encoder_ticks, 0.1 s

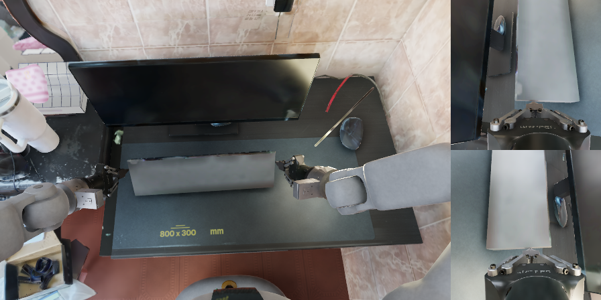R joints -130 -53 44 121 49 -10 26, 450 -157 96, 57 36 -74, 79 0 61, 0. L joints 107 13 -28 -116 -17 7 5, 446 293 98, 56 -36 -74, -80 0 -60, 0. Camera 92 16 992, 41 -2 -91, -5 -100 0
571,1439,2544,3428,2609,1930,2344,0,3264,2191,1727,729,1850,2129,2109,0

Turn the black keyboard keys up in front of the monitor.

509,1459,2527,3480,2546,1877,2503,0,3161,2168,1920,679,1934,2134,1954,0
